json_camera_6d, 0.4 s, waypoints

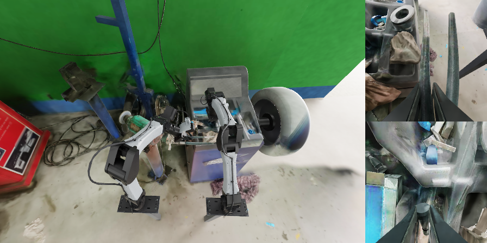R 203 -18 972, 18 44 88, 20 86 -48, 16. L 43 88 815, 79 38 49, 1 78 -63, 17. Camera 1676, 0 -62 -79
{"right": {"position": [0.203, -0.018, 0.972], "rotation": [0.962, -0.266, -0.064, 0.205, 0.855, -0.476], "gripper": 0.016}, "left": {"position": [0.043, 0.088, 0.815], "rotation": [0.618, -0.499, -0.607, 0.011, 0.778, -0.628], "gripper": 0.017}}

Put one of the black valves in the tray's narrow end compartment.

{"right": {"position": [0.274, -0.046, 0.956], "rotation": [0.749, -0.660, 0.057, 0.606, 0.649, -0.460], "gripper": 0.000}, "left": {"position": [0.043, 0.088, 0.815], "rotation": [0.618, -0.498, -0.608, 0.011, 0.779, -0.627], "gripper": 0.001}}
